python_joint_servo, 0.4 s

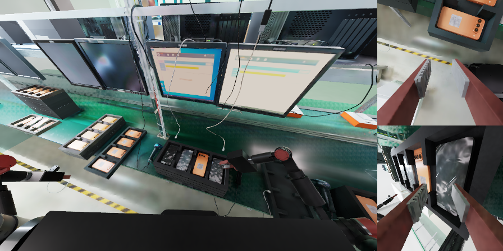R joints 121 -59 -109 -93 72 85 42, 423 -206 172, 20 64 -74, -23 -71 -67, 34. L joints -89 -61 43 -100 -36 103 33, 339 738 149, 35 1 -94, 3 -100 0, 30. Torso joints 651. Base. Head 0 41. Camera 108 -3 789, 73 2 -68, 3 -100 -1
right.servo_j([2.119, -1.033, -1.900, -1.617, 1.253, 1.491, 0.736])
right.gripper.move(0.034)
left.servo_j([-1.558, -1.056, 0.742, -1.745, -0.625, 1.804, 0.574])
left.gripper.move(0.030)
torso.move(0.651)
base.move(0.000, 0.000, 0.000)
head.move(0.000, 0.720)

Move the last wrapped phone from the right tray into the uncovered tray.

right.servo_j([2.156, -1.012, -1.885, -1.664, 1.263, 1.564, 0.797])
right.gripper.move(0.035)
head.move(0.000, 0.719)
